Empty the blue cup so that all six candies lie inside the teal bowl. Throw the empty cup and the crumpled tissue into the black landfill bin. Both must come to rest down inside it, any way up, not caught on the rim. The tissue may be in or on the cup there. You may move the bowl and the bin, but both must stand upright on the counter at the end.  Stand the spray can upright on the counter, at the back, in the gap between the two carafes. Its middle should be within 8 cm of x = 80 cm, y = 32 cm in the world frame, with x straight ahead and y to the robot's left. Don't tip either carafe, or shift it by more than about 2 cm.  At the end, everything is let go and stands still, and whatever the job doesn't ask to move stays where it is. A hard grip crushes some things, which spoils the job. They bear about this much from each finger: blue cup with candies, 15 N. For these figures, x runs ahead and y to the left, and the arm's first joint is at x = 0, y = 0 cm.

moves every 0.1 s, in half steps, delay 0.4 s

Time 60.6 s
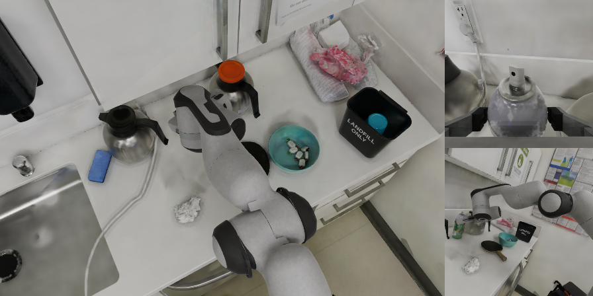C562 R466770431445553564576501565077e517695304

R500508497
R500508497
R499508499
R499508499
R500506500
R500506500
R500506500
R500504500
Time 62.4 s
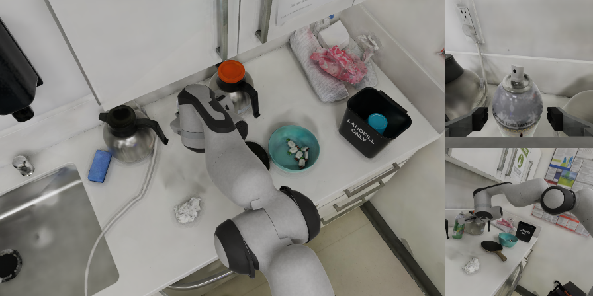C562 R467769429446553565576500565077e518692303

R491512377496458472500
R489516377494452468500
R489520380492450464500
R491520387489452461500
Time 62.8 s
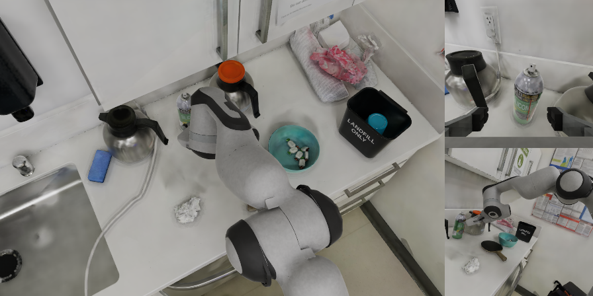C562 R473764412442558558567493574077e523673296

R493520397491454459500
R494522401489454458500
R499524408489454455500
R498522412490456454500
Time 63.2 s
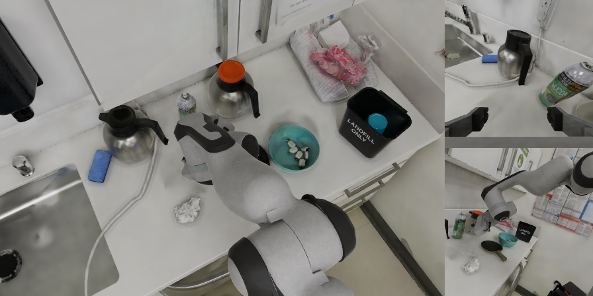C562 R470767387442574535534483592077e523661286

R497522419492458452500
R498522421493460451500
R500520433495466455500
R502516443498472460500
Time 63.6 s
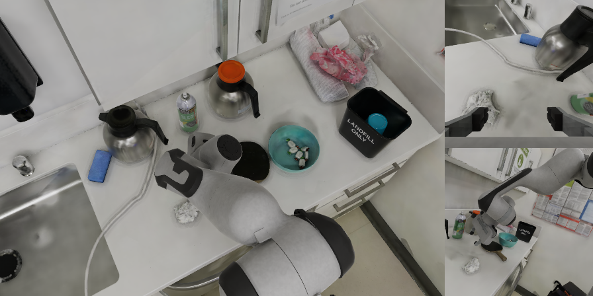C562 R468772369457589515499483599077e520655278

R503510463497480473500
R504506477499488483500
R505502491500494492500
R504500496
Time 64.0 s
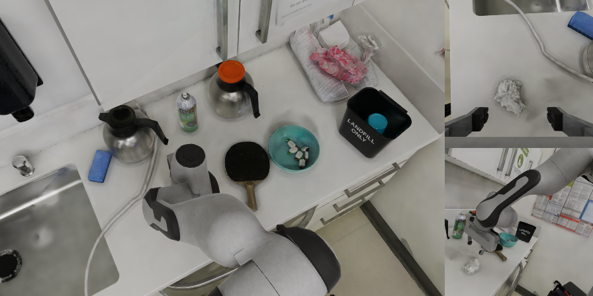C562 R467777352490599501463495593077e513653270

hold
hold
hold
hold
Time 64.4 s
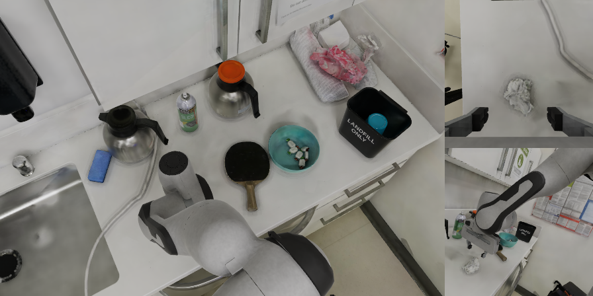C562 R467778348500600500455500589077e511653268

hold
hold
R500510500
R500520500
R497542497
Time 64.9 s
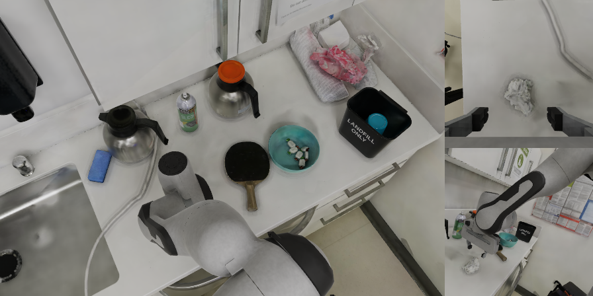C562 R467778347501600500455500589077e511653268

R494558498
R493566499
R495562503
R495552503
R496548502
R497538503
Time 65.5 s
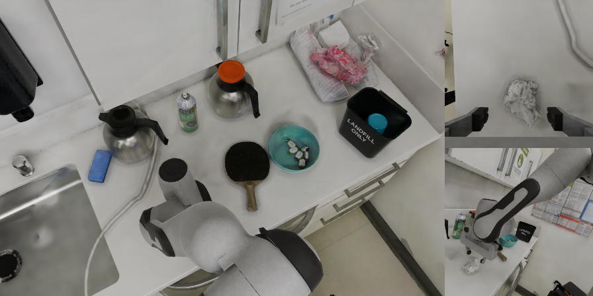C562 R467786346502600500455501589077e508657271

R497532503
R497518503
R496512502
R497506503500500503495
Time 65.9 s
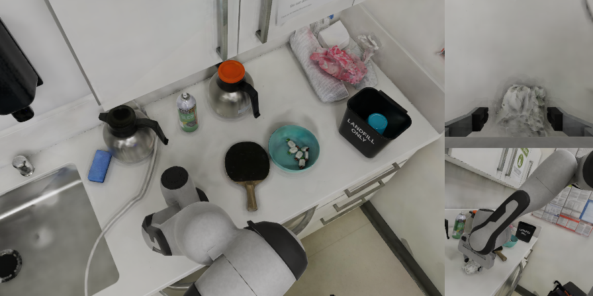C562 R467797346502600500455501589077e504663275

R499504501500500503495
R499504501500500503495
R497504500500500500495
R497502500500500500495
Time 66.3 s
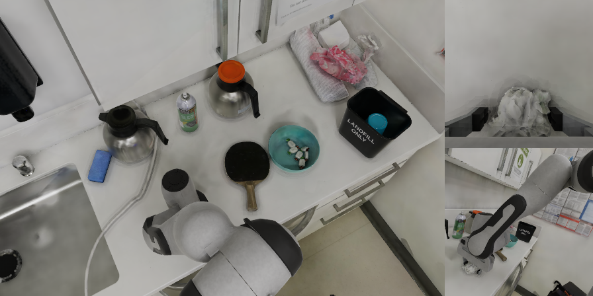C562 R467800346501600500455501589076e503665277

R499502501500500500495
R500502503500500500495
R501502501500500500495
R500502500500500500495
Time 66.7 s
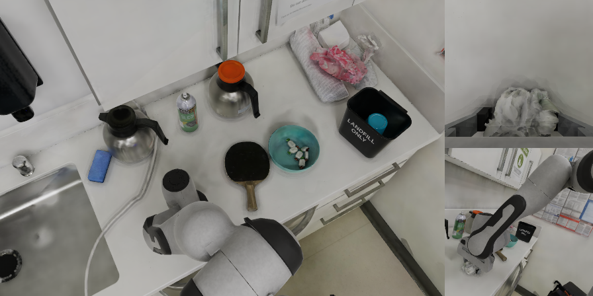C562 R467801346501600500455500589067e503665277

R500502500499500501495
R500502500499500501495
hold
hold
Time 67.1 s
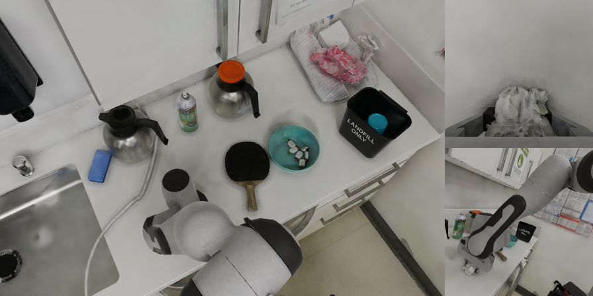C562 R467801346501600500455500589054e503665277

R500504500
R500504500
R500496500
R500488500
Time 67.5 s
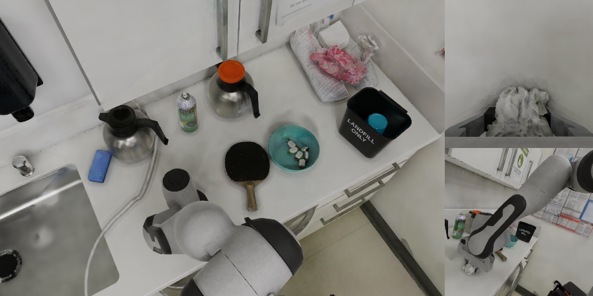C562 R467800346500600500455500589052e503665277

R503464503
R506442502
R516426506
R522424506
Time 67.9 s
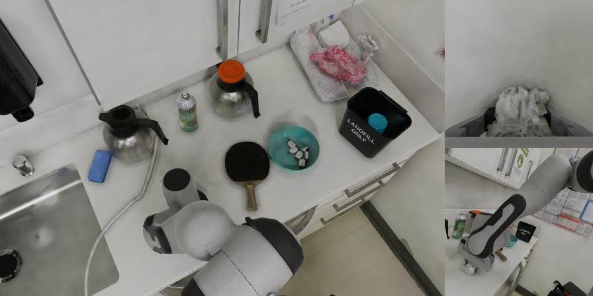C562 R467800346500600499455501589052e504664277

R519444506
R513460503
R506486500
R503494500
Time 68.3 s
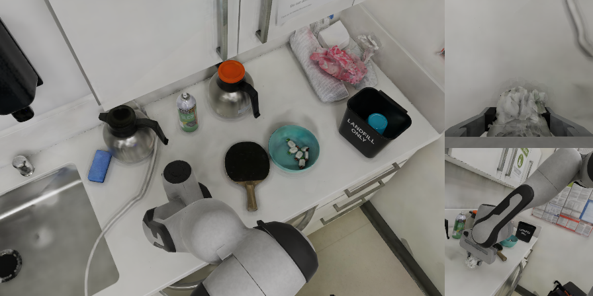C562 R468789348500600499455500589051e508659274

hold
R500496500
R500496500
R500496500
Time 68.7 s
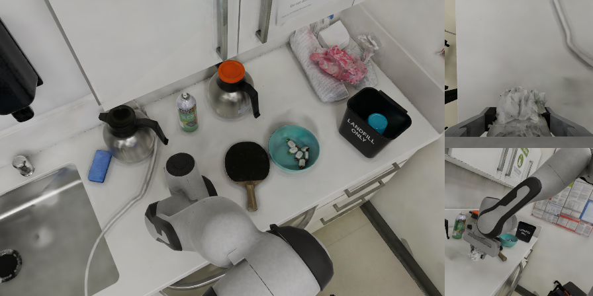C562 R470783348500600499455501589051e512655271

R500496500
R500496500
hold
hold
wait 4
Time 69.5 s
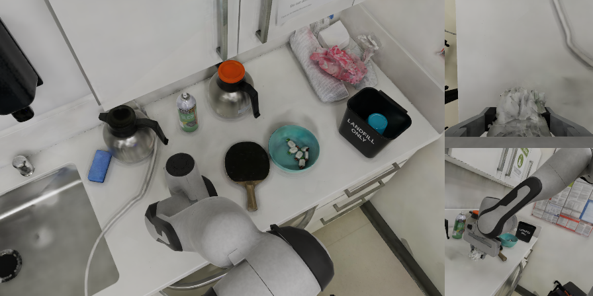C562 R470782348500600499455501589051e512654271

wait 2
R510496506501502501500
R522490511501506501500
R547480523503512503500
R563474532502516504500
R589464544503520508500
R602458551503524508500
R612454554505526510500
R609454555506526508500
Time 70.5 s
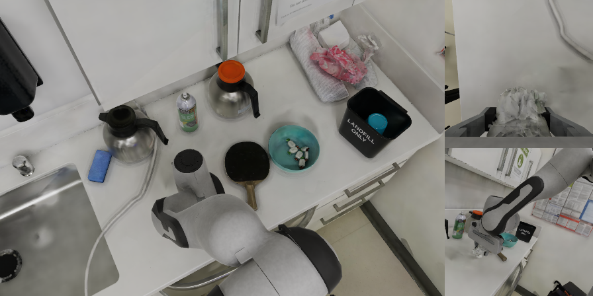C562 R475780351500600501459499591051e514653271

R610456557506528508500
R611454559506528508500
R610454557505528510500
R610454557505528510500
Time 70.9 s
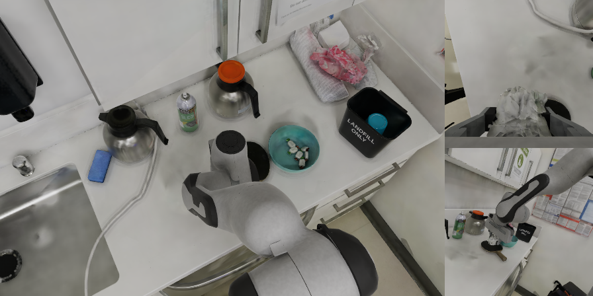C562 R500770363494600506480493598051e525648271

R611456559505528510500
R611458561506528508500
R613462563508528509500
R611468564508528509500
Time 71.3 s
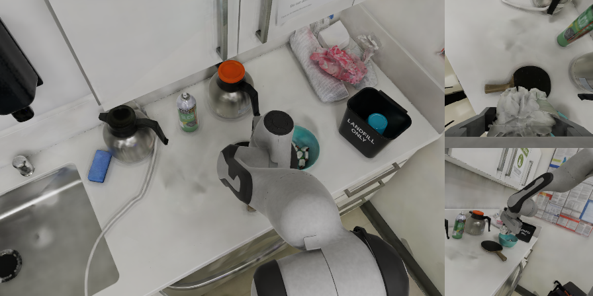C562 R521761374491599512500488599051e533646271

R614478564508530509500
R616484565508530509500
R617494567509530511500
R616498568510532509500
